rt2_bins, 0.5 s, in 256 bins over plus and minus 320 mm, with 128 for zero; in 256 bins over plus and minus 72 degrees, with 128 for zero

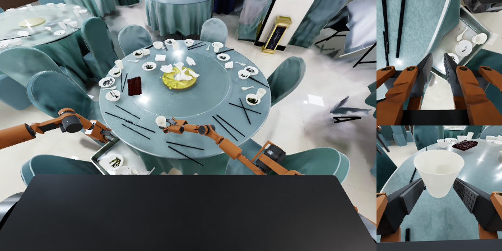R 537 165 90, 43 76 -49, 87 -49 1, 56. L 430 488 73, 13 -4 -99, -99 8 -14, 23. Base. Camera 58 -1 823, 54 -1 -84, 0 -100 1

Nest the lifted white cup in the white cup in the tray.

0 128 128 128 128 128 128 98 152 48 150 125 129 101 169 128 128 128
